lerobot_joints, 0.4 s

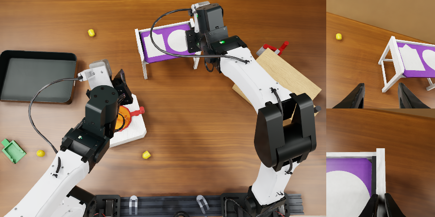R joints 19 114 87 -20 6 4, 514 -88 147, 67 13 -73, 20 -98 0, 9. L joints -25 63 36 2 -21 -28, 343 147 218, 91 -6 -41, 6 -96 29, 36. Camera 29 22 903, 30 0 -95, -1 -100 0
{"right_j1.pos": 18.7, "right_j2.pos": 114.3, "right_j3.pos": 87.4, "right_j4.pos": -19.8, "right_j5.pos": 5.7, "right_j6.pos": 4.1, "right_grip.pos": 10, "left_j1.pos": -24.8, "left_j2.pos": 63.0, "left_j3.pos": 36.0, "left_j4.pos": 1.7, "left_j5.pos": -20.6, "left_j6.pos": -27.5, "left_grip.pos": 37}

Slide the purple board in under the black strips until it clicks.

{"right_j1.pos": 18.5, "right_j2.pos": 105.5, "right_j3.pos": 78.1, "right_j4.pos": -15.8, "right_j5.pos": 5.0, "right_j6.pos": 3.9, "right_grip.pos": 0, "left_j1.pos": -11.6, "left_j2.pos": 53.9, "left_j3.pos": 45.5, "left_j4.pos": -22.7, "left_j5.pos": -2.1, "left_j6.pos": -11.7, "left_grip.pos": 38}
